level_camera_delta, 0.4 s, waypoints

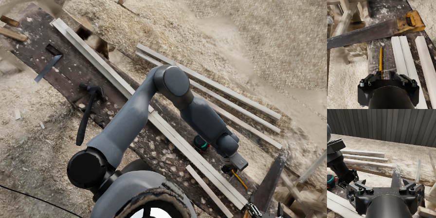R 408 1026 -92, 33 55 77, 92 -2 -39, 103. L 328 1189 -7, 31 87 -38, -78 0 -63, 22. Camera 1211, 0 97 25, 100 0 0

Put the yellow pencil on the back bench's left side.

L526502488499500499501
